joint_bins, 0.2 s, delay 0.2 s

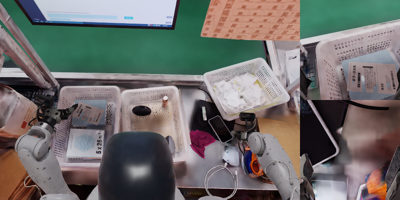R joints -58 1 38 -94 1 4 33, 400 -523 70, 47 1 -88, 0 -100 -1, 103. L joints 82 -83 -124 -126 50 -32 -62, 460 357 307, 93 -24 -26, -25 -97 0, 121. Camera 42 -32 1259, 41 0 -91, 3 -100 1

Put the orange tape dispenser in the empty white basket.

125 125 125 130 127 128 122 220 128 128 128 128 128 128 128 255
